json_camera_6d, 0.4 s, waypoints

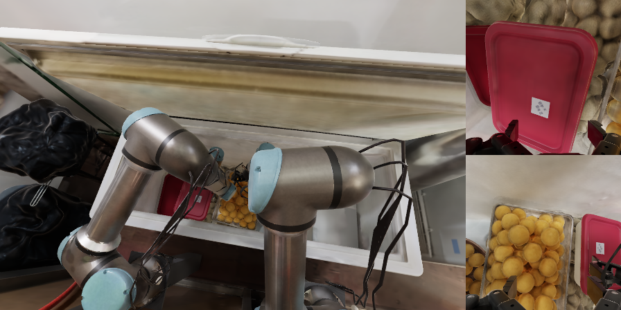R 50 155 1048, -27 55 79, -96 -25 -15, 87. L -161 201 1172, -28 68 68, 96 24 15, 88. Camera 1456, -7 -37 -92
{"right": {"position": [0.050, 0.155, 1.048], "rotation": [-0.118, 0.796, -0.594, -0.955, -0.254, -0.152], "gripper": 0.087}, "left": {"position": [-0.161, 0.201, 1.172], "rotation": [0.060, -0.694, 0.717, 0.959, 0.239, 0.151], "gripper": 0.088}}

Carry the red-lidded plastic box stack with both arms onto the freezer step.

{"right": {"position": [-0.096, 0.193, 1.122], "rotation": [-0.147, 0.752, -0.643, -0.931, -0.325, -0.168], "gripper": 0.088}, "left": {"position": [-0.246, 0.195, 1.183], "rotation": [0.280, -0.631, 0.723, 0.951, 0.082, -0.297], "gripper": 0.088}}
